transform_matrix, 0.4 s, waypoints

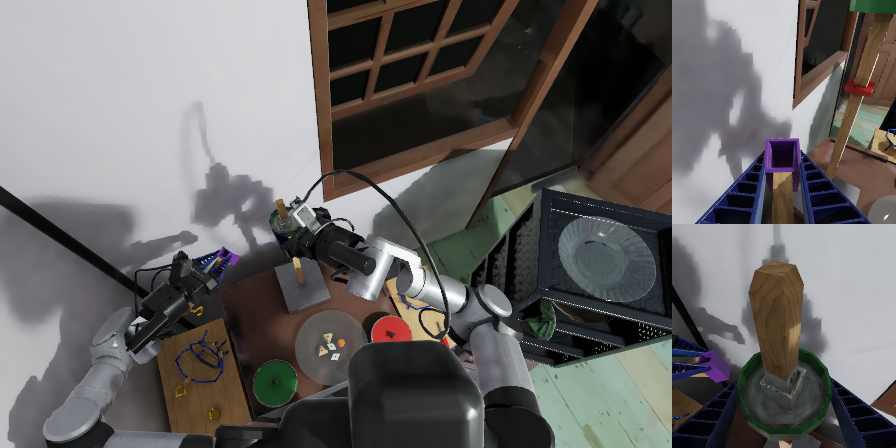R 502 174 484, 62 69 -38, 74 -67 -1, 76. L 470 350 373, 77 -60 -21, -61 -79 4, 29. Camera 48 59 1342, 46 -1 -89, -4 -100 -1
right matrix: 0.258 0.744 0.616 0.502 0.275 -0.668 0.692 0.174 0.926 -0.009 -0.377 0.484; gripper: 0.076
left matrix: 0.185 -0.610 0.770 0.470 -0.099 -0.792 -0.603 0.350 0.978 0.035 -0.207 0.373; gripper: 0.029

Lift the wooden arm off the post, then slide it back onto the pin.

right matrix: 0.255 0.746 0.615 0.501 0.274 -0.666 0.694 0.175 0.927 -0.008 -0.374 0.437; gripper: 0.035
left matrix: 0.185 -0.610 0.771 0.470 -0.098 -0.792 -0.603 0.350 0.978 0.036 -0.206 0.373; gripper: 0.000
